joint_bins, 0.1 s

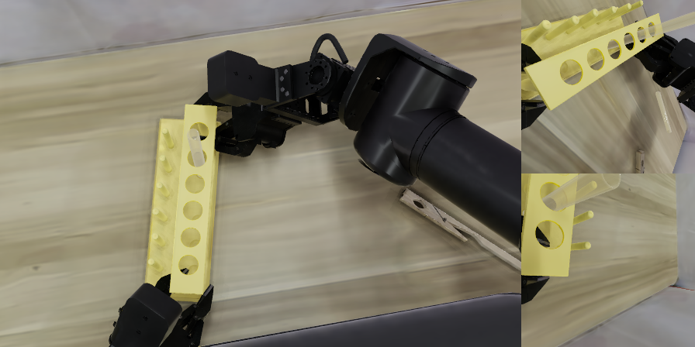R joints -29 -11 60 -50 -7 1 40, 427 59 38, 8 75 -65, 99 -11 0, 29. L joints 39 26 -21 -109 -2 15 -11, 226 97 38, 56 -51 -66, -67 -74 0, 29. Camera 161 23 941, 21 -3 -98, -15 -99 0

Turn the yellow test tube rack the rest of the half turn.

128 126 128 125 128 129 128 71 135 132 131 122 129 127 128 71
